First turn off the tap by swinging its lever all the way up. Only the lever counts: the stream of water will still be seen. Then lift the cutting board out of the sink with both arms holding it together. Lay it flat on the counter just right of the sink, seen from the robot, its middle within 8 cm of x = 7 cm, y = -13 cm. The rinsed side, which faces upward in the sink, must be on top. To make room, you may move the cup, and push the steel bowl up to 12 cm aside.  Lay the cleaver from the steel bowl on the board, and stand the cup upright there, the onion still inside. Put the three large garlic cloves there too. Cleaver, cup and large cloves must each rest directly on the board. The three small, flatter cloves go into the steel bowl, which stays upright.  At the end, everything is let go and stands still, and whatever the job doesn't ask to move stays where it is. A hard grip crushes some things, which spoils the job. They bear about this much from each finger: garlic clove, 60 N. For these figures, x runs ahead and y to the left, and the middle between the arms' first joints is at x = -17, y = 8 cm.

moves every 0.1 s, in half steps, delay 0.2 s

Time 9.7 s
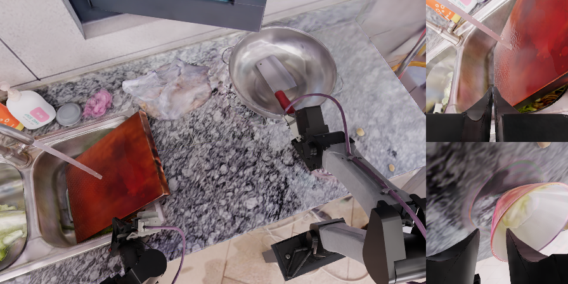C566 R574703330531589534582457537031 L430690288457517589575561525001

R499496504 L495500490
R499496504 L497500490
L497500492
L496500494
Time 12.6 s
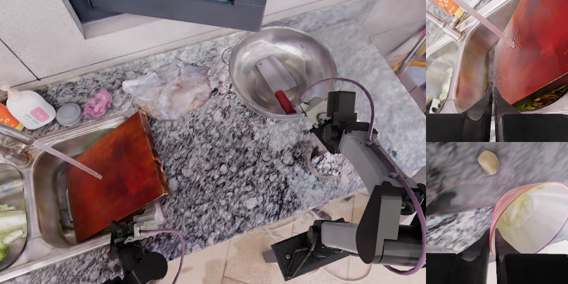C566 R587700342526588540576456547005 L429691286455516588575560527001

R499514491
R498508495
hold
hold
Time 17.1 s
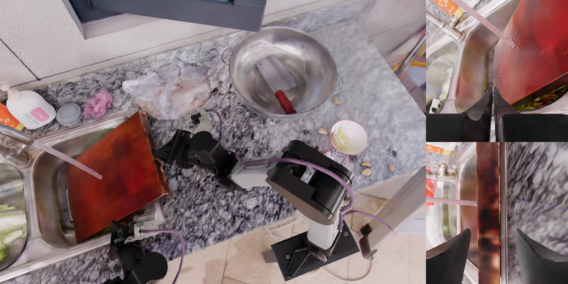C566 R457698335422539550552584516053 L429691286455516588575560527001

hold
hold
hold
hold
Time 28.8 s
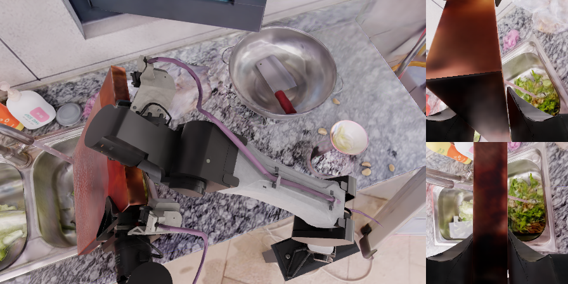C566 R452622314448556565581556517029 L451632288477514596577563509032

R564476484499516513490 L545504494503492503490
R568482485499514513490 L554510493502492505490
R561482485499512515490 L547510494503490510490
R569482488501512513490 L554512499505490508490
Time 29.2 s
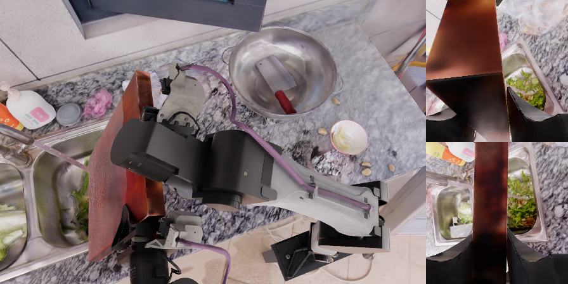C566 R463620310452557567582556512029 L461630284483517597579562503032

R573484489501512513490 L558516499505490510490
R561484491501512513490 L549514501506490511490
R565484493503512514490 L554516504507492509490
R569486494503514514490 L556520504506492511490
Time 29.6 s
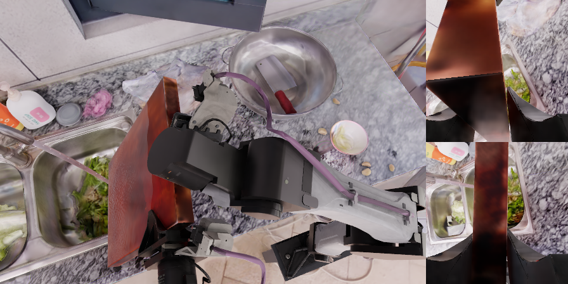C566 R477621307455559567584554509029 L474630281486519597580560500032

R560482495502512516490 L547516505508492514490
R563482496502514516490 L553516507508492512490
R568486496502514516490 L555520508508492514490
R559484497502512518490 L546518509508492514490
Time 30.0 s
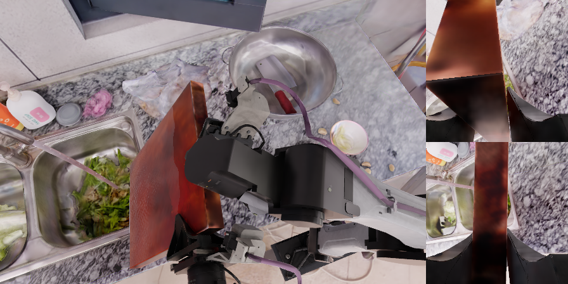C566 R488622306457560568585552507029 L484631280488519597581558498032

R563488498502514516490 L550522508508492512490
R565490497502514516490 L552522509508492514490
R554486499502512516490 L543520512508492514490
R552492503502514516490 L542526514508494512490
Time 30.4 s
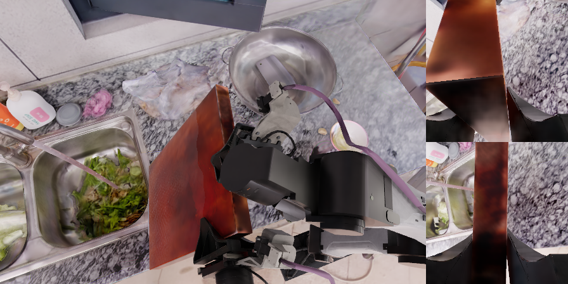C566 R501623304460560569586552505029 L497632278490521597582557496032

R548498503502514516490 L537532516508494514490
R539502504504512519490 L526536516508494518490
R530506505503512520490 L520540516508492518490
R517516506501510520490 L506546517507490520490
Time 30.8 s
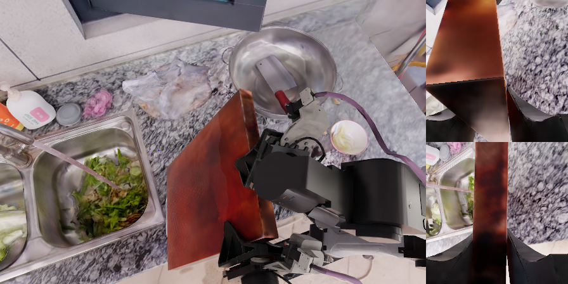C566 R511625303462560570586550504029 L507635277492520598583556495031

R512524509502510518490 L501554520508490518490
R503518510501510515490 L494548521507490515490
R498522510500508511490 L490552522507490515490
R494526510501508509490 L486554520506490517490
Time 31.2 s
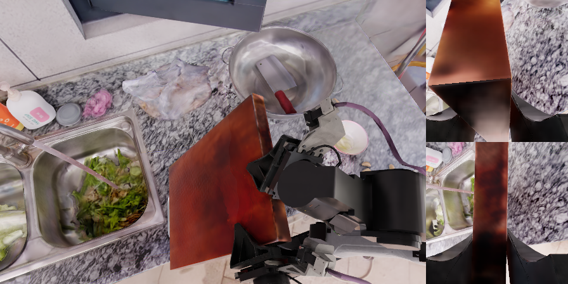C566 R515628302459558571583555503029 L510637276492520598582558495031

R494530510499508508490 L486558520506490517490
R491528512498508506490 L486556520504490517490
R491528512499508504490 L486556520504490517490
R491532512499506502490 L486558520505490515490
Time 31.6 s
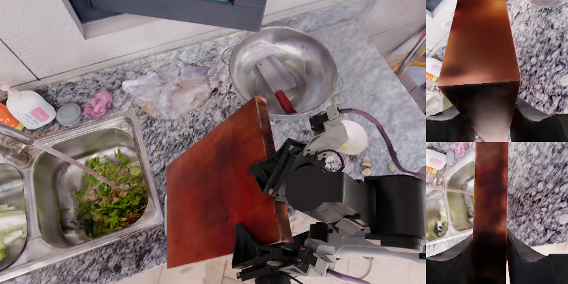C566 R516630302457555572581558503029 L510639276492518598581559496030

R491536512497506501490 L488560519503490514490
R492536510497506501490 L488560519503492514490
R489534511496506499490 L487558518503492514490
R488530510497506497490 L484554520501492513490
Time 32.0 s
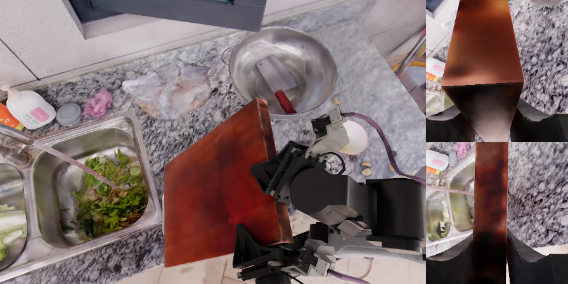C566 R517632302456553572579561503029 L511641277491517598580560497030

R483528511495506496490 L480552518499490513490
R483526511495506496490 L480552518499492515490
R483526511495506496490 L482552519499492513490
R483526511495506496490 L480552518499492515490
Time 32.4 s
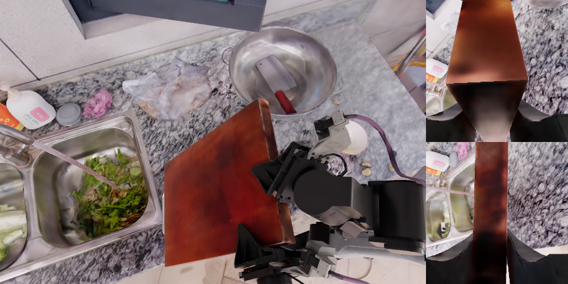C566 R517632302456553572579561504029 L511641277491516598580560497030

R484526509495506496490 L484550515497492514490
R488522504495504496490 L487544512496494511490
R493520502495502496490 L497542507495496509490
R498518499495500496490 L502540505495498507490
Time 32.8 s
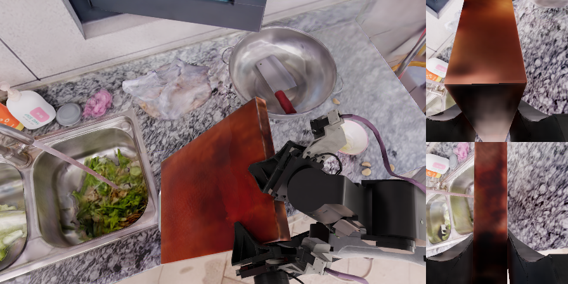C566 R516634303457553573579562502029 L509642278488514598579561501029

R499516497496500494490 L504540506493498506490
R497516497496500494490 L503538503493500508490
R499516497 L503538503491500507490
R501512498 L503536503491500507490
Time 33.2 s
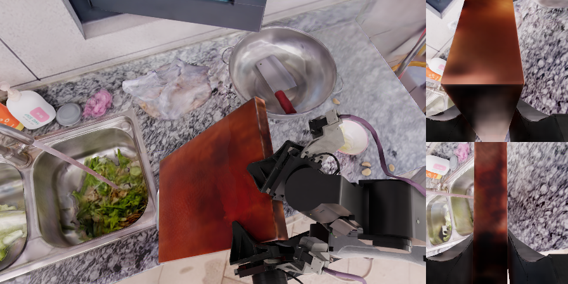C566 R515634303457553573579562502029 L509642278487512598579562502029

R501508496 L503534503492500505490
R501508496 L503534503492500505490
R503506497 L503534503490500505490
R501504498 L503532503490500505490
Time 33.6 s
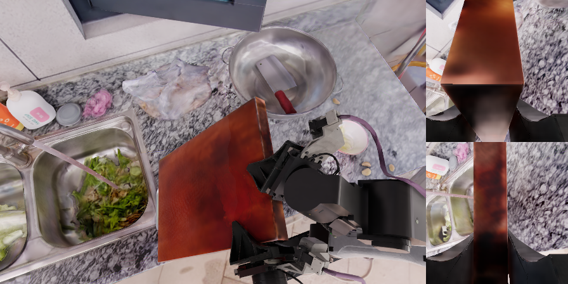C566 R516634303458553573579562500029 L509643278487511599578563503029

L503532503490500505490
L503530503490500505490
L503530503490500505536
L503530503490500505536
L504528501490500503530
L511510487496504500500
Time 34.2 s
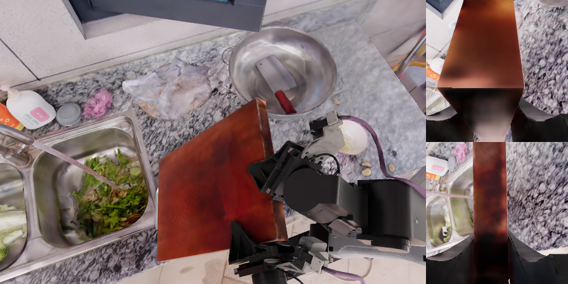C566 R516635303459554573578562498029 L508646281485514598577564503062

R498500499503494497490 L516492459499516497500
R498500499503494497490 L518484441501524496500
R498500499503494497490 L506468410502540501500
R496498500503496497490 L501454391500552500500
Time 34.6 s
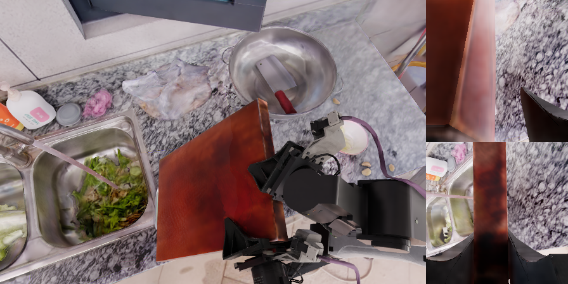C566 R516635303458555572578562498029 L509650279487515598577564500064

R495498502 L452450392474540507500
R497498503 L399452412450522519500
R505508508504496501490 L377458447433498490500
R517516513504494506490 L375460457424482458500
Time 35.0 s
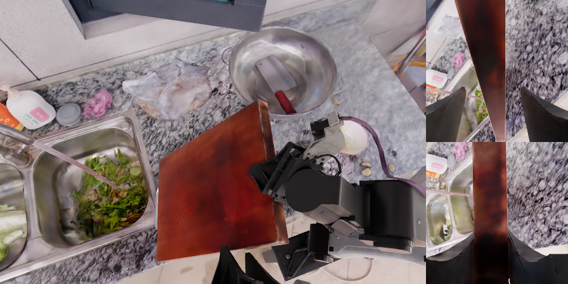C566 R516635303457555572578562499029 L503646264505522598568571481064

R537532516502492511490 L353468476430474448500
R553542518501490513490 L343480491438470444500
R561556521502486516490 L336500508452468447500
R563558520504480517490 L337514517460470455500
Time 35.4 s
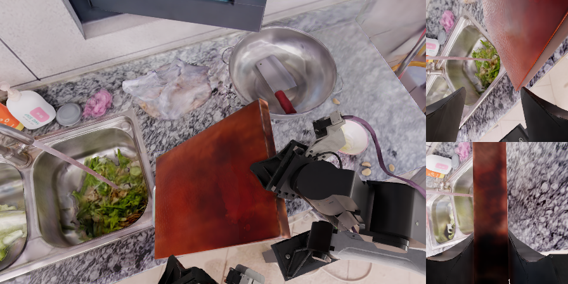C566 R520640306452552571573569499029 L475640261500557582579551465064

R559558520508476518490 L344522526465472457500
R549548517514470518490 L346522529467478462500
R539544515519464518490 L355522526468484466500
R531540514524462520490 L370522521469494469500
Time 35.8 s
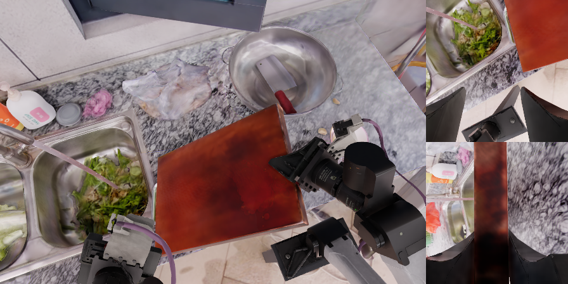C566 R532654313445549568559580491030 L444643268495571570597520487064

R527546513522466521490 L417520515476510474500
R525554507516472525490 L455512511485522477500
R525558501513478527490 L498502506494528483500
R524562499511480528490 L513496505502526490500
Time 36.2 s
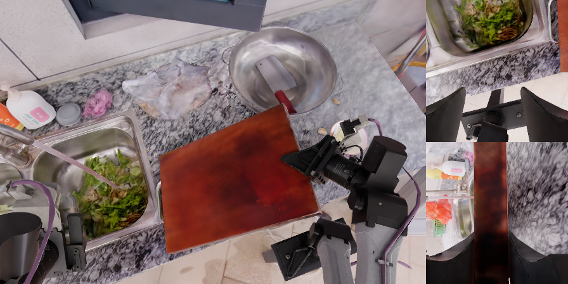C566 R539664318435539565550586499029 L422646272493581559600506504064

R519558494512484524490 L518490503506522496500
R515552493513488522490 L510488502507514498500
R508536490511492515490 L506488502507510498500
R504524491510492512490 L504488501507508498500
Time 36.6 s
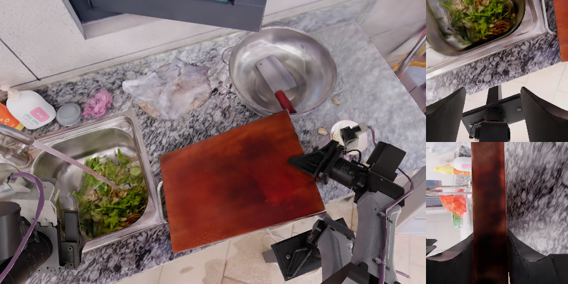C566 R545677320427529562536593499029 L422648272502584555600501496064

R497506492510494506490 L504488501506506500500
R493496491511494504490 L502490501506504500500
R491490490509496504490 L500490500
R491488490509496504490 L500494500
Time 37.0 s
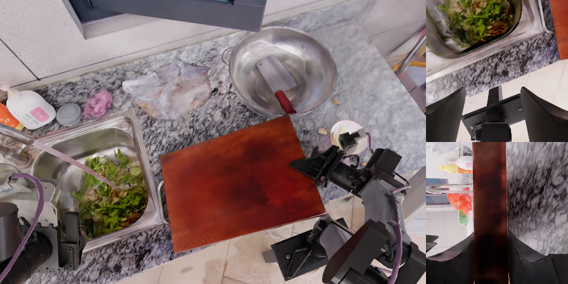C566 R547682320424524561531595501029 L423647273504583556600500492064

R490488492507496503490 L500496500
R490488492507496503490
R492488493507496503490
R491488495509496504490
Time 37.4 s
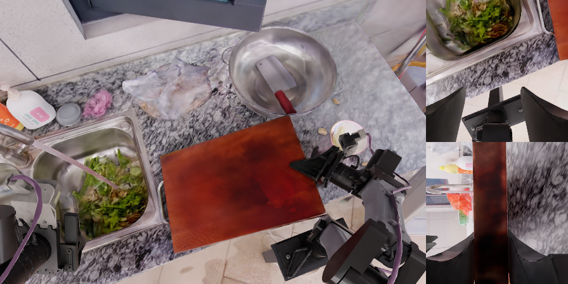C566 R547682320425524561531595501029 L423647272505582557600500491064

R493488497510496502490
R491488495507496503490
R491488495507496503490
R497510497510496495537
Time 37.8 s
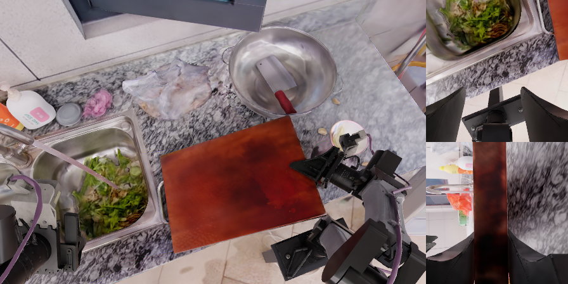C566 R547682320425524561531595501029 L423647272505582557600500491064

R503530499511496489537
R506552500508496484529
R509552504507496488500
R509550504505498491500
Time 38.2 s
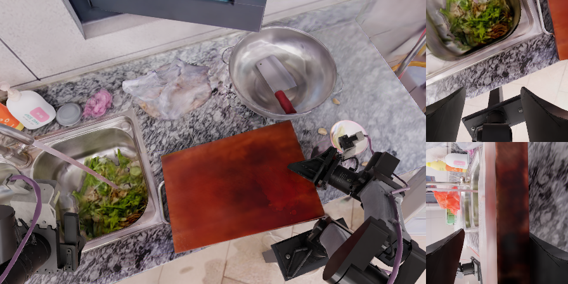C566 R548688319427530561540591504067 L423647273505582557600500491064

R509550504507500492500
R520532510508500497500
R532516512506500500500
R546496520509502504500
